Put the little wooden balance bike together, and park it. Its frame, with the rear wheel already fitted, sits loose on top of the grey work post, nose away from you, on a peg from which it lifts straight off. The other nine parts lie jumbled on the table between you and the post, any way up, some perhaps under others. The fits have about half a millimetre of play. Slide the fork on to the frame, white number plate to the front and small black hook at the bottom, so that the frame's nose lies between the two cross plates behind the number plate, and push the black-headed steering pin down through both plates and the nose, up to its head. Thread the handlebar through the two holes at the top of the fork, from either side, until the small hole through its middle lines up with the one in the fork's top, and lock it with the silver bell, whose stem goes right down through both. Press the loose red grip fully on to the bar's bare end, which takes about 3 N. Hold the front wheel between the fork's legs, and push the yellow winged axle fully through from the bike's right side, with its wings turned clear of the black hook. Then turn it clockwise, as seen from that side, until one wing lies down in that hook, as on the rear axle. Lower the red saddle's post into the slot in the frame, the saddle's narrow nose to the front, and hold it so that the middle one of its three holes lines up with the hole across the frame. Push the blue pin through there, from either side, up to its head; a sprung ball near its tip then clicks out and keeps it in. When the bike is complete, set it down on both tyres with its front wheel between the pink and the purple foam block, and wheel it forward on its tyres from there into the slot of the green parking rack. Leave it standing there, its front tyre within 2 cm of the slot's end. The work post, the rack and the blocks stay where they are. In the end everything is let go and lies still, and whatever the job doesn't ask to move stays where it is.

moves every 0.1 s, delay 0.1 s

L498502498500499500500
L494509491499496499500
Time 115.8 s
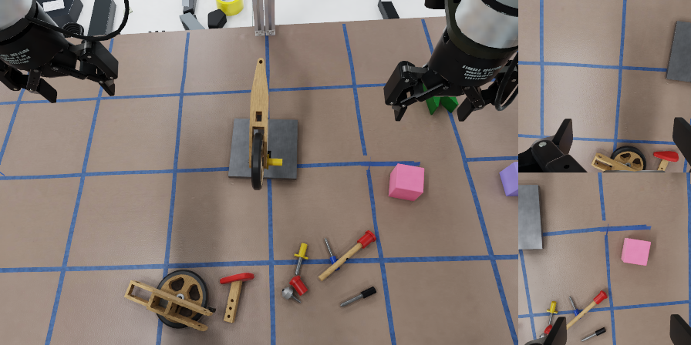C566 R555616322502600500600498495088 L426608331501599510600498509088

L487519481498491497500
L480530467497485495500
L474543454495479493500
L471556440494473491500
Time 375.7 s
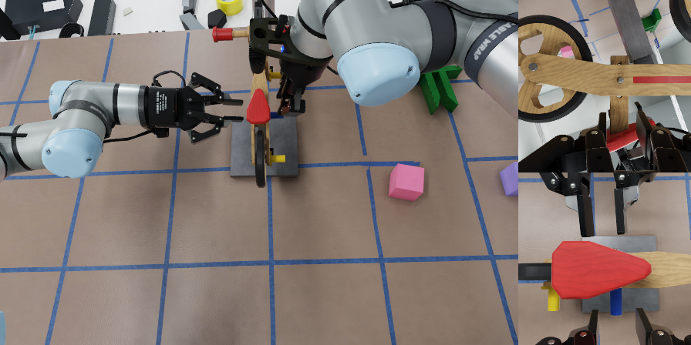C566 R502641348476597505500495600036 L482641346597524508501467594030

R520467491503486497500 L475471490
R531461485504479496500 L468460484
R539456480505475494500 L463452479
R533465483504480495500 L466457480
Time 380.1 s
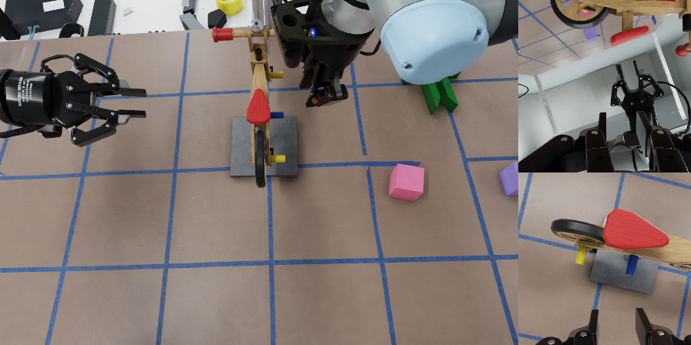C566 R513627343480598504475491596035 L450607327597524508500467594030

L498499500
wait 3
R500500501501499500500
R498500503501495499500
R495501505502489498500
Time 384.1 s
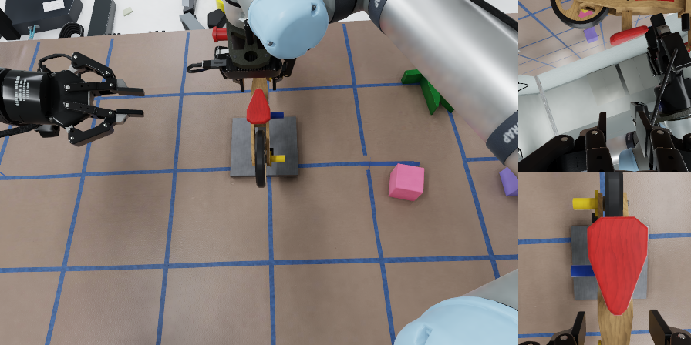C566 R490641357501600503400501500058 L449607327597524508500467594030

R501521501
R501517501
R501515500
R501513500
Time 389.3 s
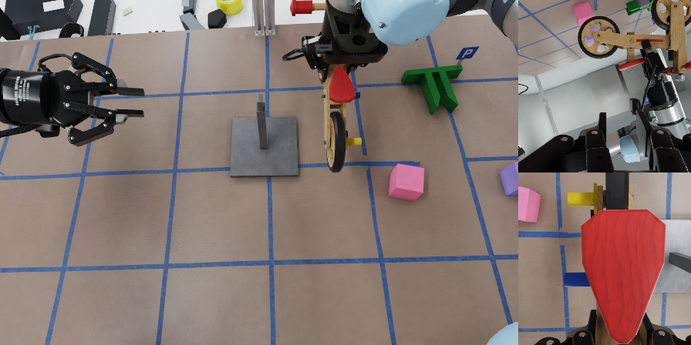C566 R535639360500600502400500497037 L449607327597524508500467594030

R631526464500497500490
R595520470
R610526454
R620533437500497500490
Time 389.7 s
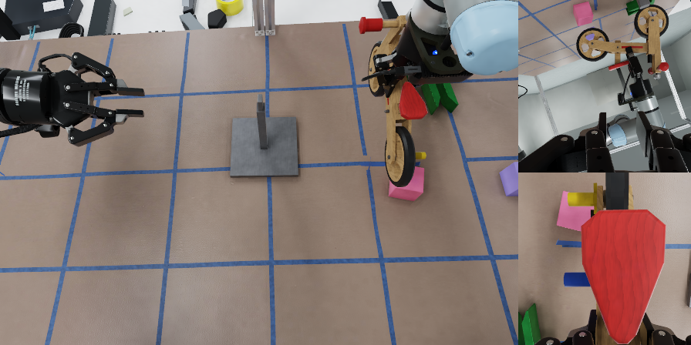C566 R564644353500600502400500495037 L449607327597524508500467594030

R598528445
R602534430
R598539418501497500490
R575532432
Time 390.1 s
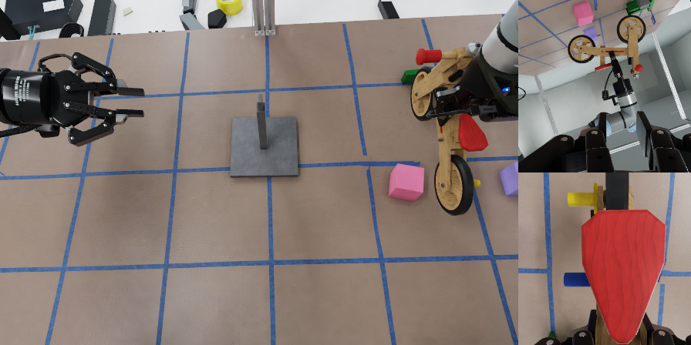C566 R589652338500600503400500493037 L449607327597524508500467594030

R572537423
R564539419501497500490
R558541415
R549541417
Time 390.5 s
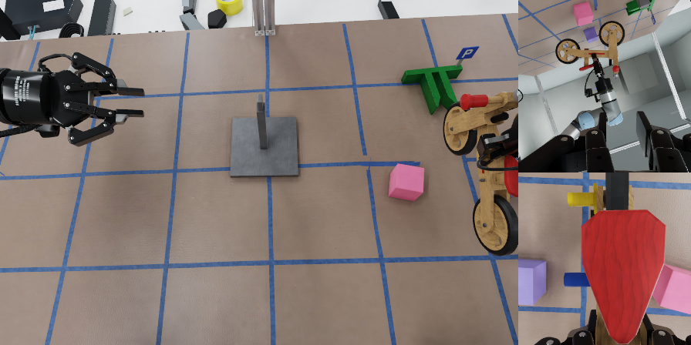C566 R607660319500600504400500491037 L449607327597524508500467594030

R537536428500498499490
R525528446
R515518465
R508511479
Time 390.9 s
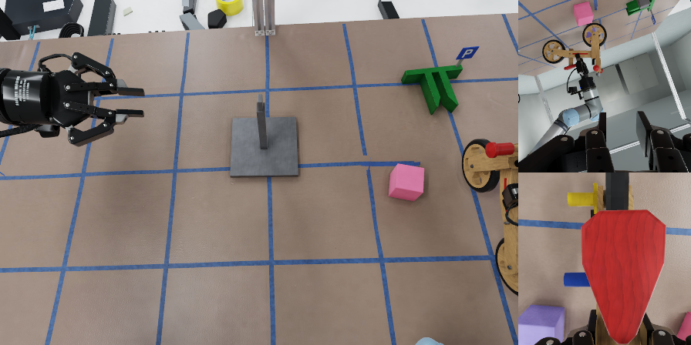C566 R616668303500600504401500490037 L449607327597524508500467594030

R504506489
R502503495
R501502497
hold
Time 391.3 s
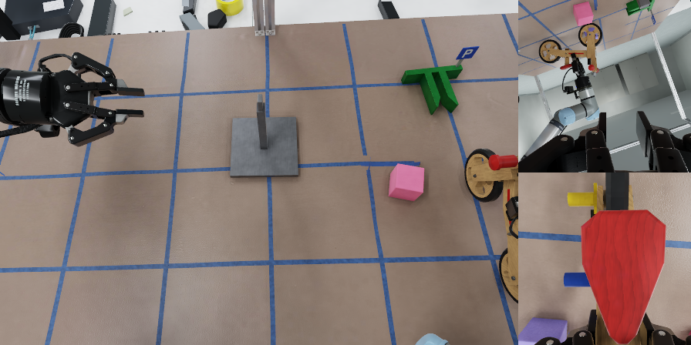C566 R617670301500600504401501490037 L449607327597524508500467594030

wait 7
R500501500
R500502500
R500502500
R500503500
R499503503
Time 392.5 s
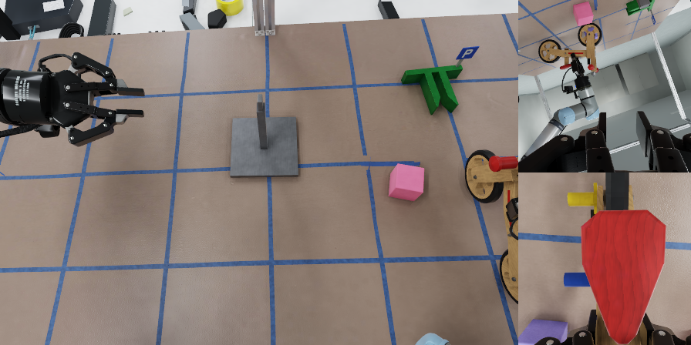C566 R617670300500600504401501490037 L449607327597524508500467594030

R499503506
R498503512
R498503517
R498503521
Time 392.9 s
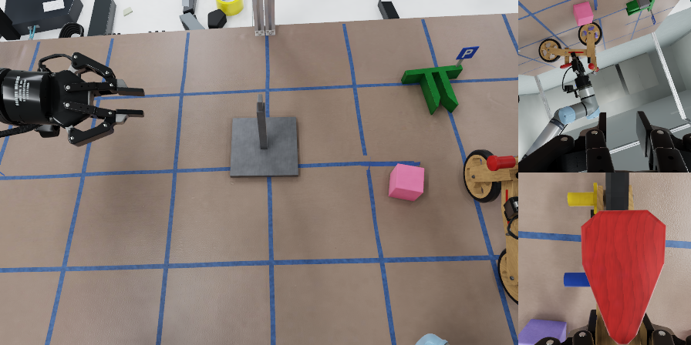C566 R616671302500600503401501490037 L449607327597524508500467594030

R498503523
R498503524
R498503525
R498503522
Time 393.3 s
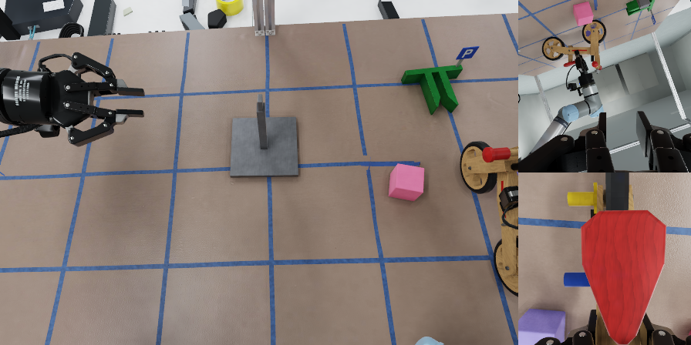C566 R616672308500600504401501490037 L449607327597524508500467594030

R498502521
R497502521
R497502521
R497502522
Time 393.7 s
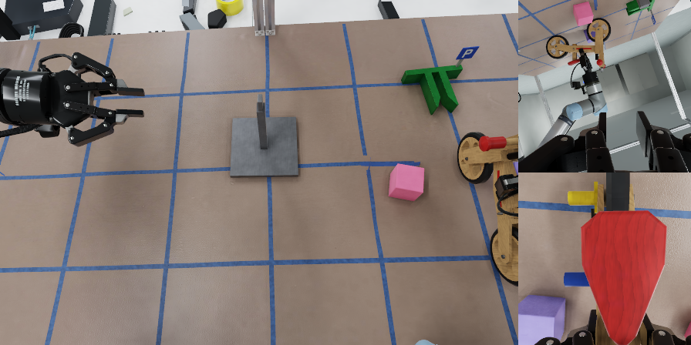C566 R616672313501600504401501490037 L449607327597524508500467594030

R497502523
R497501523
R497501520
R497501520
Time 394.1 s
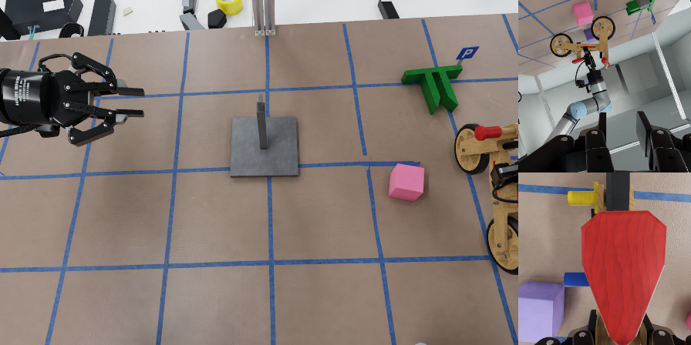C566 R615672319501600504401501490037 L449607327597524508500467594030

R497501520
R497501522
R497501523
R496501523
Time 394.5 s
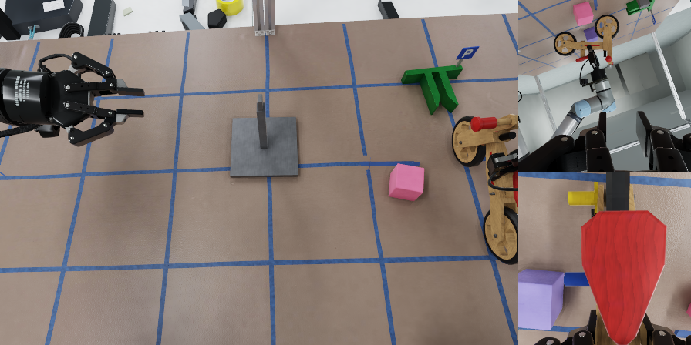C566 R615672324501600504401501490037 L449607327597524508500467594030

R496501524
R497501520
R497501521
R497502521
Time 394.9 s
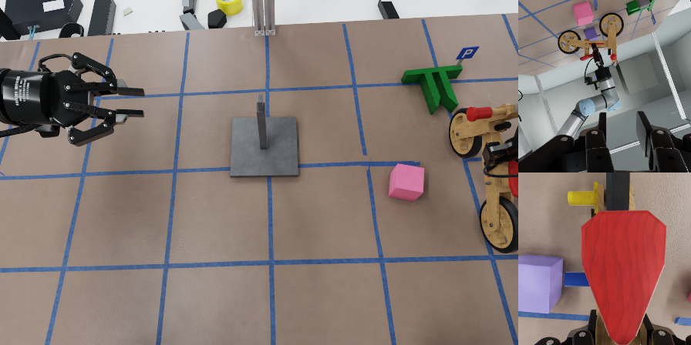C566 R614672329501600504401501490037 L449607327597524508500467594030

R497502522
R497502523
R496502523
R496502523
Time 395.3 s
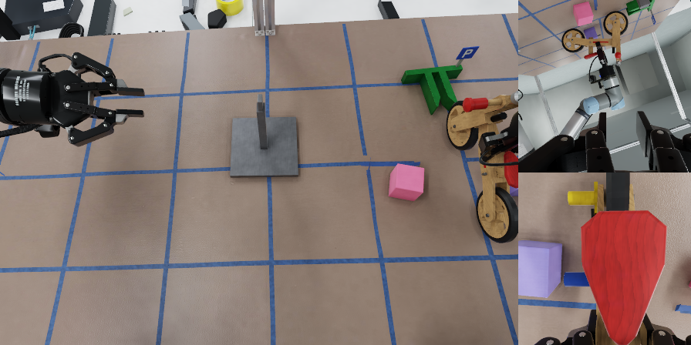C566 R613672335501600504401501490037 L449607327597524508500467594030

R497502520
R497501520
R497501520
R497501521
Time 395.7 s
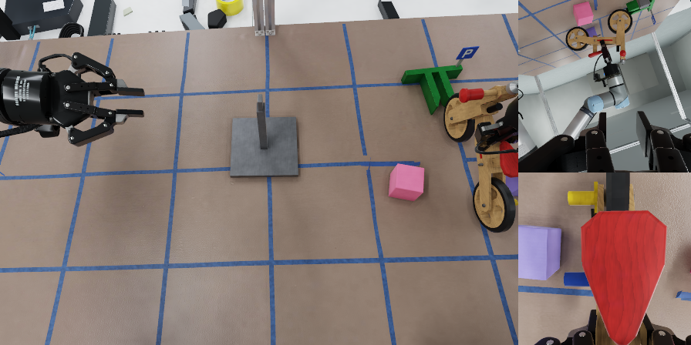C566 R613672340501600504401501490037 L449607327597524508500467594030

R496501523
R496502523
R496502524
R497502521
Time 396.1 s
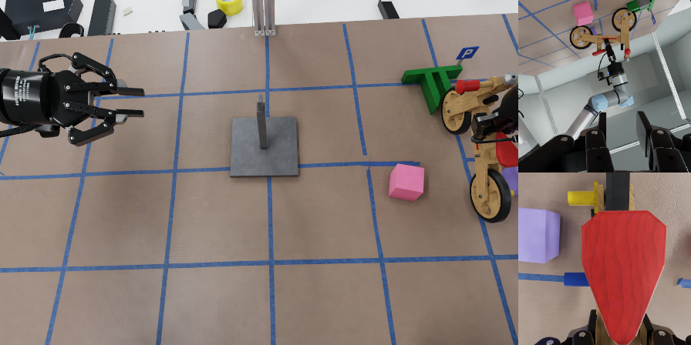C566 R612672346501600504401501490037 L449607327597524508500467594030

R497502520
R497502518
R497502517
R497502516
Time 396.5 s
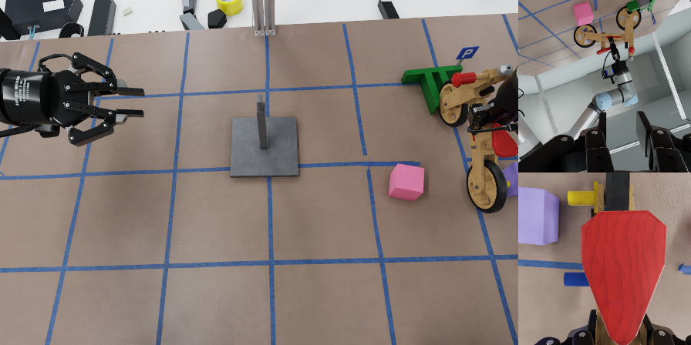C566 R612672351501600504401501490037 L449607327597524508500467594030

R497502515
R498502514
R498502512
R498502511
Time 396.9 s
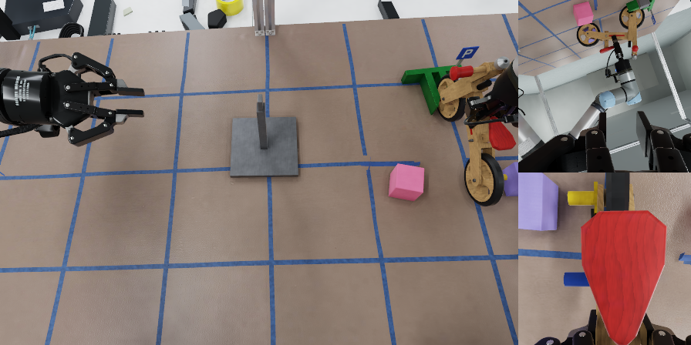C566 R611672355501600504401501490037 L449607327597524508500467594030

R498502510
R498502509
R498502508
R498502507
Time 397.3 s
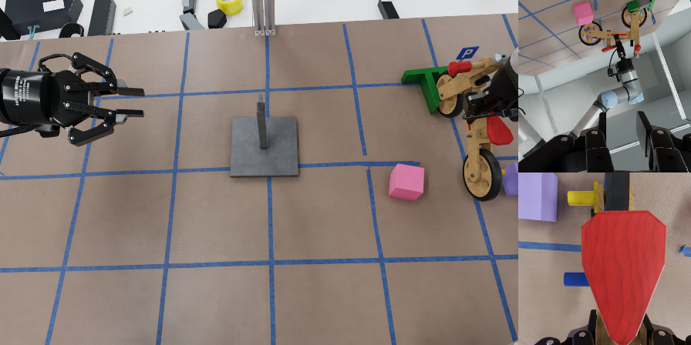C566 R611672358501600504401501490037 L449607327597524508500467594030

R498502506
R498502505
R498502504
R499502504
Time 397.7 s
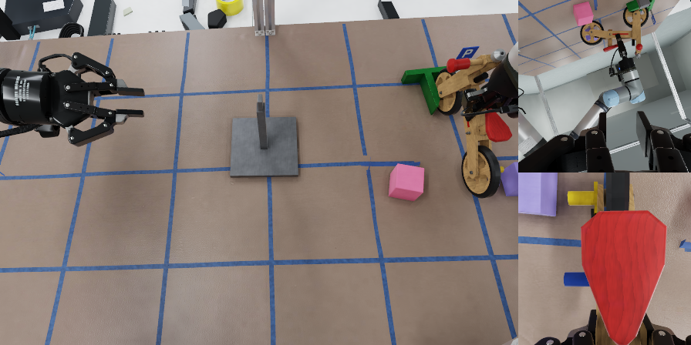C566 R611672359501600504401501490037 L449607327597524508500467594030

R499502503
R499502503
R499502503
R499502503
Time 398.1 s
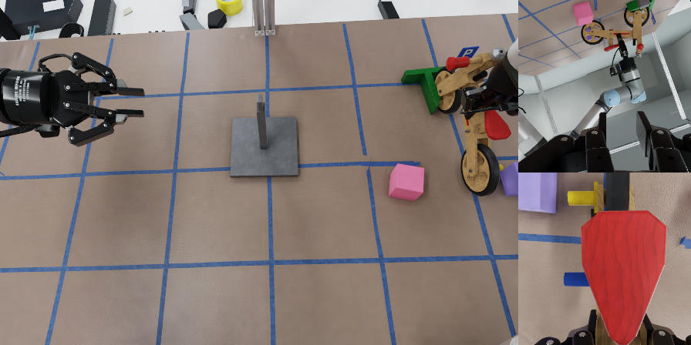C566 R611672360501600504401501490037 L449607327597524508500467594030

R499502503
R499502503
R498502503
R498502503
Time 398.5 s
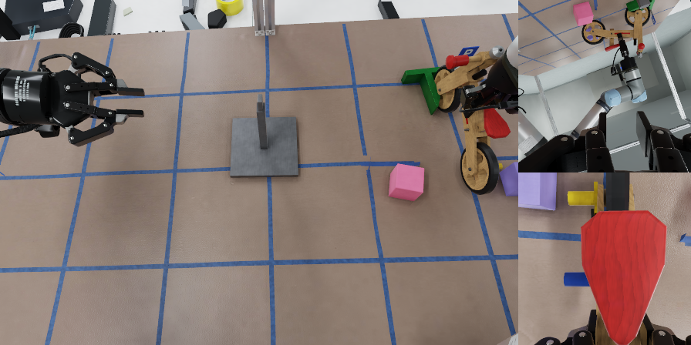C566 R611672361501600504401501490037 L449607327597524508500467594030

R498502503
R499502503
R499502502
R499502501
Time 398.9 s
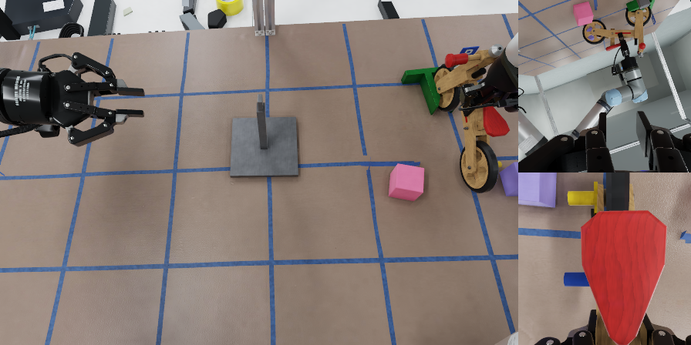C566 R610672362501600504401501490037 L449607327597524508500467594030

R499502500
R499502499
R500500500
hold
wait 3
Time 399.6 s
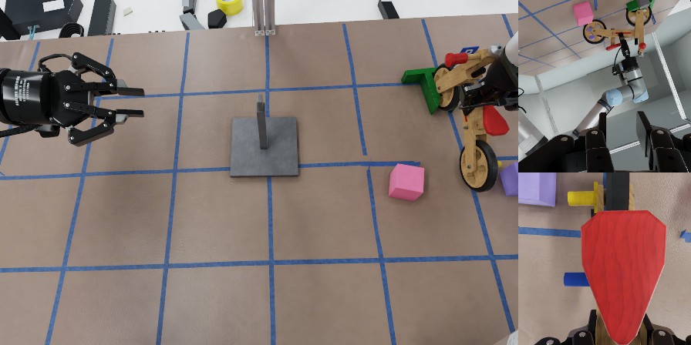C566 R610672362501600504401501490037 L449607327597524508500467594030

hold
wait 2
R500500500501500500514
R500500500501500500512
R500500500501500500512
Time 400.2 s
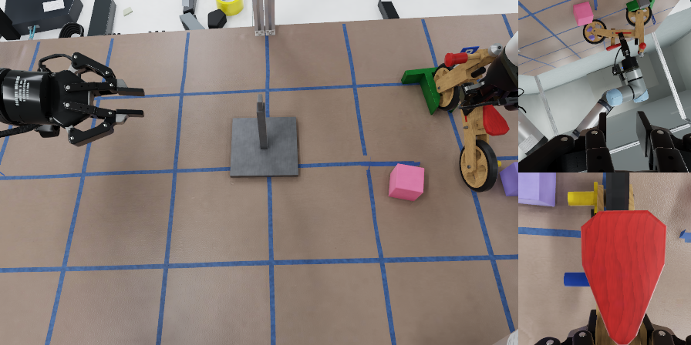C566 R610672363500600504401501490037 L449607327597524508500467594030

R500500500500500500512
R500500499500500500511
hold
hold
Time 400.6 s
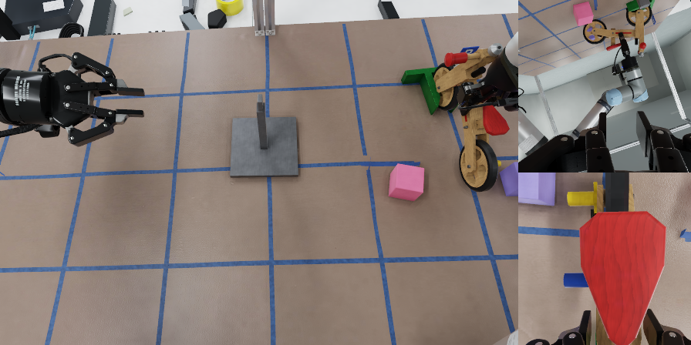C566 R610672362500600504401501490048 L449607327597524508500467594030

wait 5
R500500500500500500510
R500500500500500500510
R500500500500500500514
R500500500500500500514
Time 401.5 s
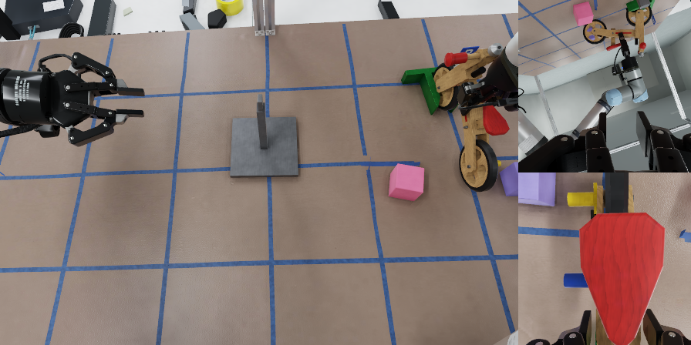C566 R610672362500600504401501490055 L449607327597524508500467594030

R500493500500500500507
R500485500
R500468499
R500452499
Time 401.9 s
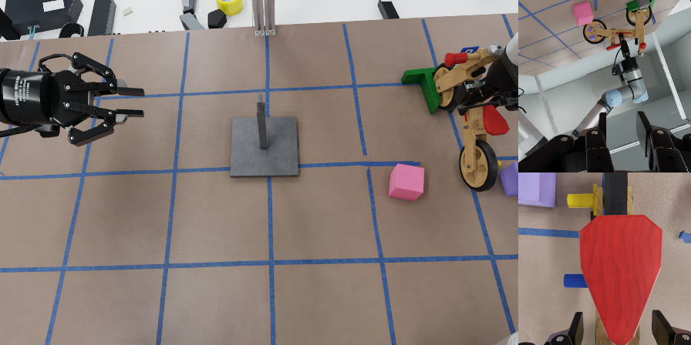C566 R610670362500600504401501490062 L449607327597524508500467594030

R500438498
R500428498
R500442498
R500459499
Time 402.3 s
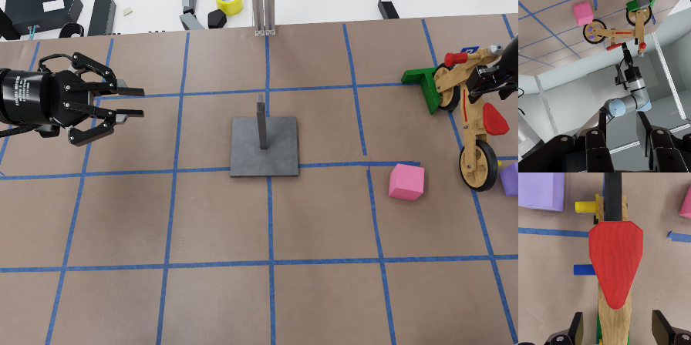C566 R610655362500600504401501490062 L449607327597524508500467594030

R500476499
R500488500
R500494500
R500497501
